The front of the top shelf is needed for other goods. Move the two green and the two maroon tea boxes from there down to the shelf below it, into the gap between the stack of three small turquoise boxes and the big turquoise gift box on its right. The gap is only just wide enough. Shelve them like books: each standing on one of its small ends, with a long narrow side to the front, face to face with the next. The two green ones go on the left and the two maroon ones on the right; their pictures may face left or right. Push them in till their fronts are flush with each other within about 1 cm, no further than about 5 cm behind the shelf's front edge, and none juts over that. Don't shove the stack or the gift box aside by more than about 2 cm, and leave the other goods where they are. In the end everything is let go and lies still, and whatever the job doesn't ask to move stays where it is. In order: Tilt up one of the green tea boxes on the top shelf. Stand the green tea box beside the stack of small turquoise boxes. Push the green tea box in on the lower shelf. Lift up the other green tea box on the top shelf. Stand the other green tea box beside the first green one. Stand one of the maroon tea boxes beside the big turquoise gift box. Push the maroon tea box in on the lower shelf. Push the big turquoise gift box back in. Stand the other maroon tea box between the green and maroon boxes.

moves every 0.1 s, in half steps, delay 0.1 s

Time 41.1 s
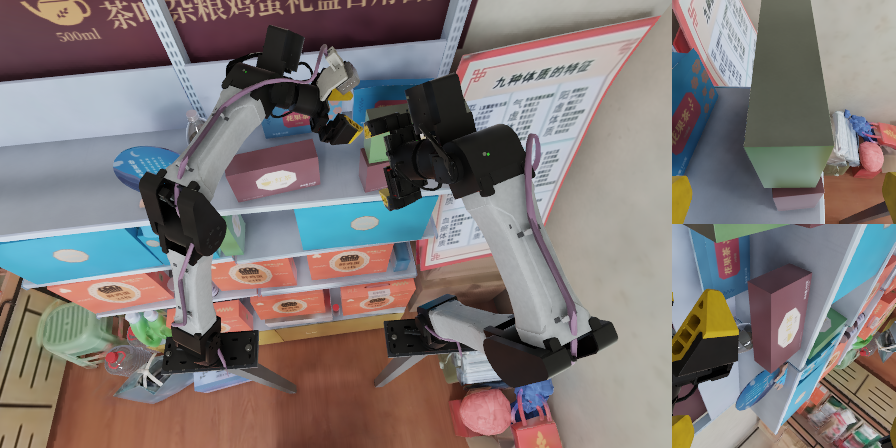C562 R517628345458574552526565428094 L512637384585550515517500401094

R515456525492498526500 L500496497
R506462517494494524500 L500496497
R502470513495494520500 L499496499
R499474507496494519500 L500496500
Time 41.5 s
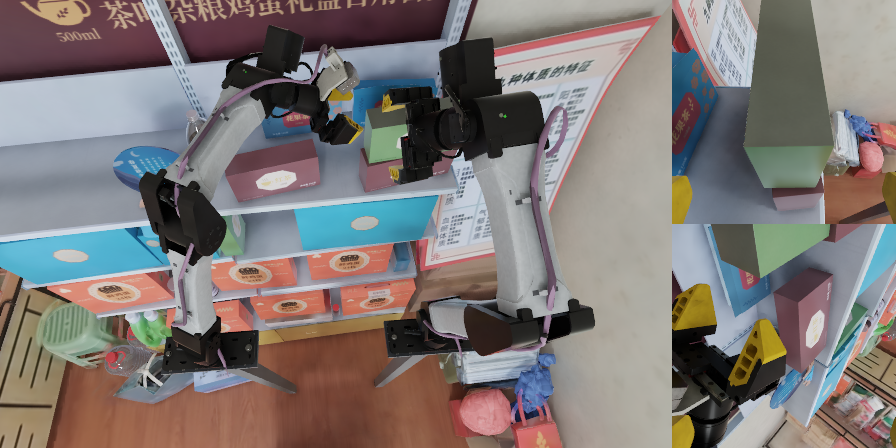C562 R523621354453572552512563424094 L512637384585550515517500401094

R497476503499494516500 L499496499
R497478500500494514500 L500496497
R496480499500494511500 L500496500
R497482500500494511500 L501496499
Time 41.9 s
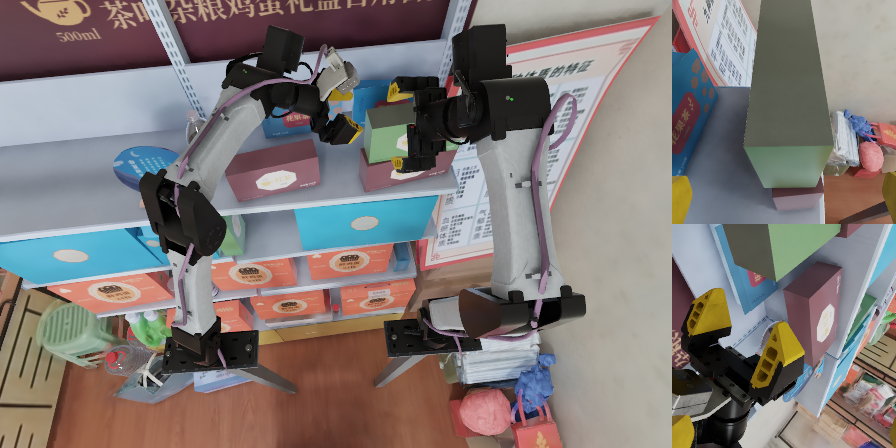C562 R524619357450570551507562422094 L512637384585550515517500401094

R497482500500494511500 L500496500
R499482501502496510500 L499496499
R494484497502494510500 L500496500
R493486493502494507500
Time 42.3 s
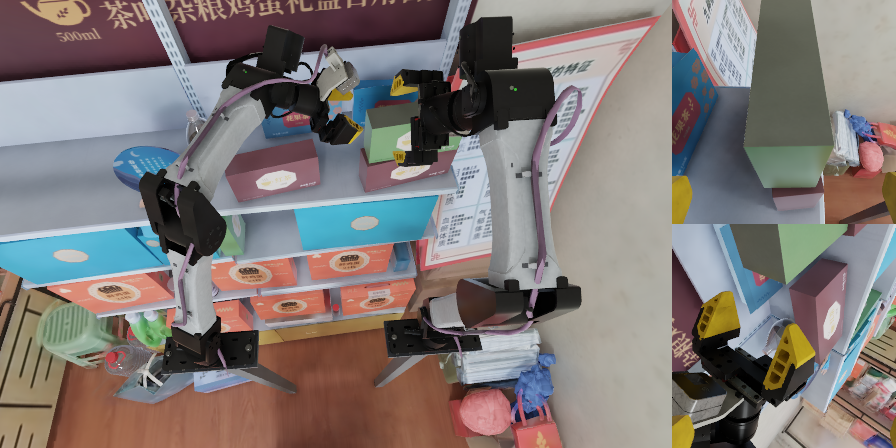C562 R526618360448569550505561421094 L512637384585550515517500401094

R493488490503494506500 L501496499
R491488489503494506500
R493490487504494504500
R494490489504494504500
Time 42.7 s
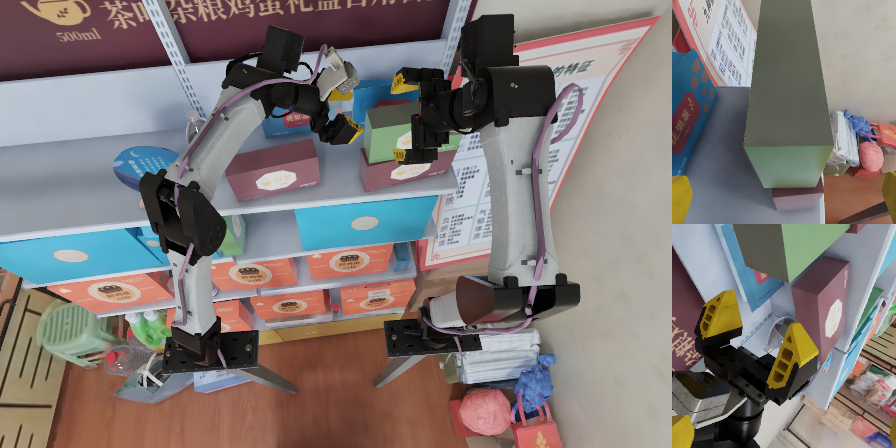C562 R525617360447568550504561421094 L512637384585550515517500401094

R494490489503496503500
R495492490
R497492492
R498494493
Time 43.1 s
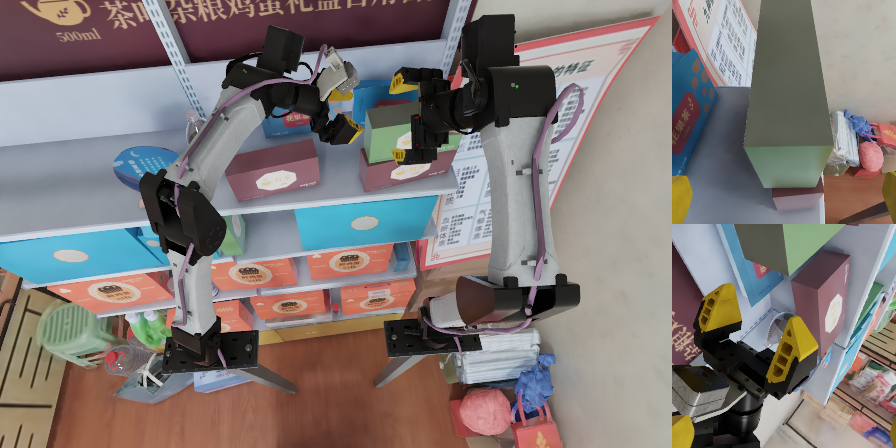C562 R525617359445567549505561421094 L512637384585550515517500401094

R498496496
hold
hold
hold
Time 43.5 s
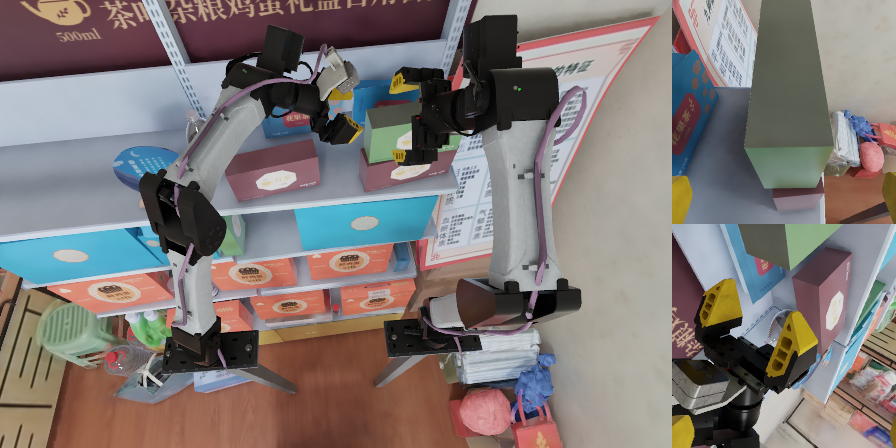C562 R525616358445567550505562422094 L512637384585550515517500401094

hold
L520512502
L543526504
L561540511
L570554522
L569570535497496503500
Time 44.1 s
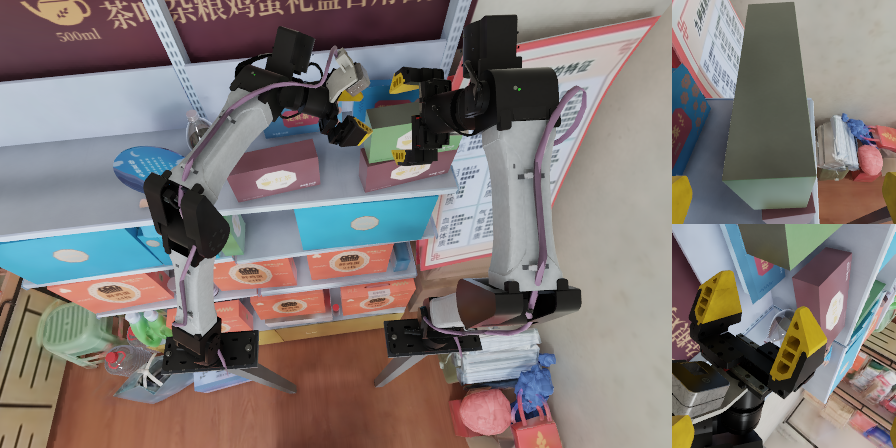C562 R525616358445567550505562422094 L518636382587548513514501401094

L564578543496492504500
L556566542497492503500
L548552537500492503500
L532534533501492501500
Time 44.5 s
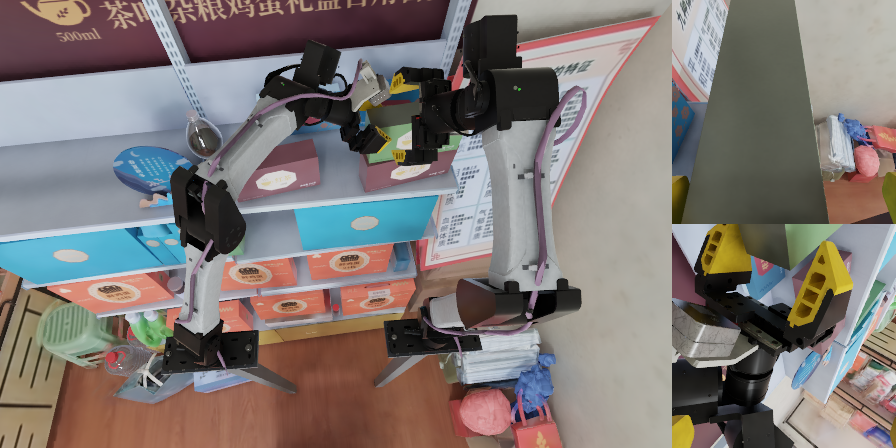C562 R525616358445567550505562422094 L528644383586549511513499401094

L516528529501492501493
L506526525501492501493
L504528525500494503500
L502530524500494503500
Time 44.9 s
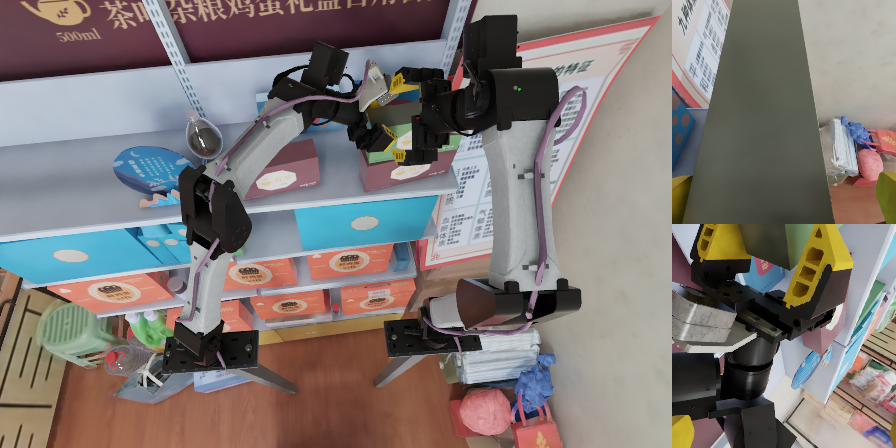C562 R525616358445567550505562422094 L531645384587548512514500401088

L502530521499494504500
L502530518499494504500
L500524514497496503490
L500512508499498501490
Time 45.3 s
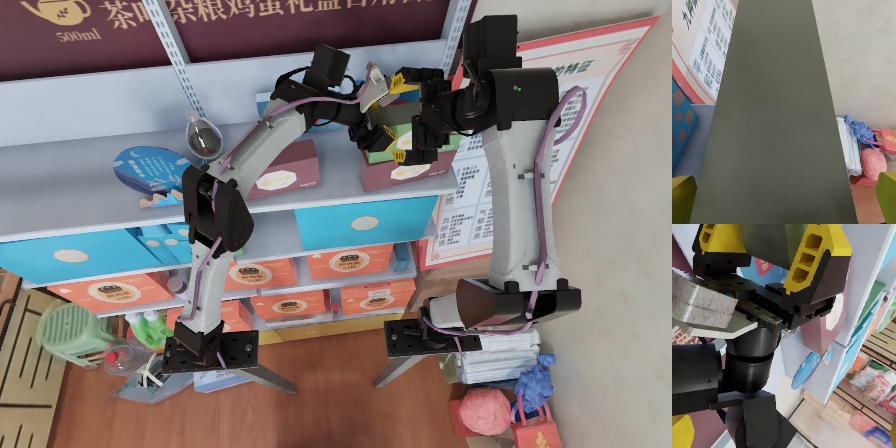C562 R525616358445567550505562422094 L531647386586550514516500401085

L500504503500500500495
hold
hold
hold
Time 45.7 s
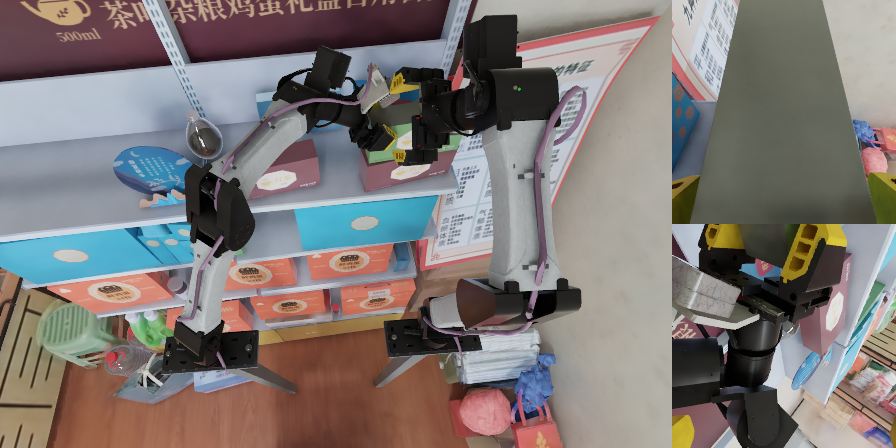C562 R525616359445567550505562422094 L531649387585550514517500401078

L500498497500500500460
L500498497500500500460
L500498497500500500460
L499500499500500500460
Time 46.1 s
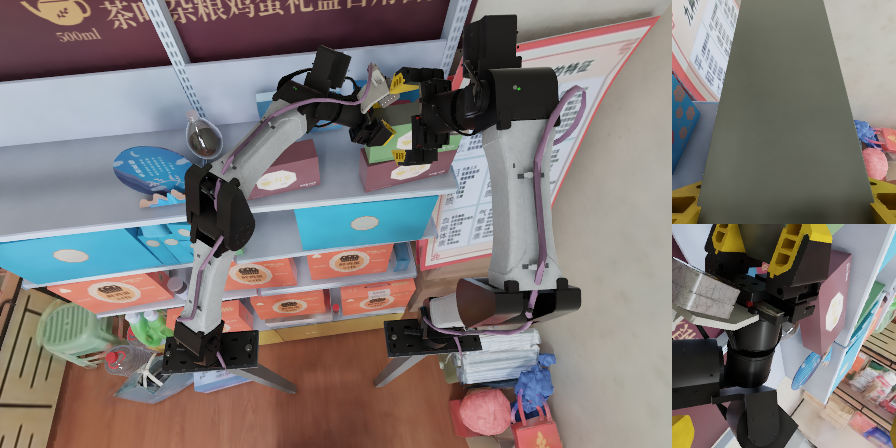C562 R525616359445567550505562422094 L531648387585550514517500401053

L499500499500500500460
L499500499500500500460
L500484497
L499470499
L497452497
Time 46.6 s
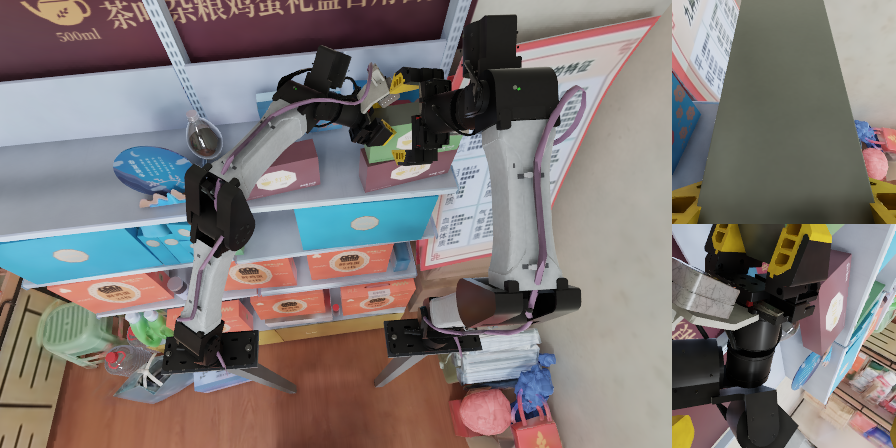C562 R525616359445567550505562422094 L531648387585550514517500401053

L500440497
L500452494
L498470493
L498490493
